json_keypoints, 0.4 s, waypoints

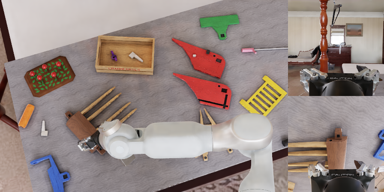R 513 124 149, 37 36 -86, -49 86 15, 83. L 348 461 289, 100 8 5, 8 -100 1, 101. Camera 164 15 1458, 32 -8 -95, -25 -97 0
{"right": {"points": [468.4, 80.6, 251.4, 538.0, 79.8, 141.0, 487.9, 168.2, 156.5]}, "left": {"points": [228.6, 450.6, 283.1, 353.1, 400.3, 289.2, 343.1, 520.9, 288.6]}}

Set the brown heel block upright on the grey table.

{"right": {"points": [492.3, 93.2, 207.7, 561.8, 92.7, 97.2, 511.5, 180.9, 113.0]}, "left": {"points": [228.6, 450.4, 283.2, 353.1, 400.2, 289.4, 343.0, 520.7, 288.8]}}
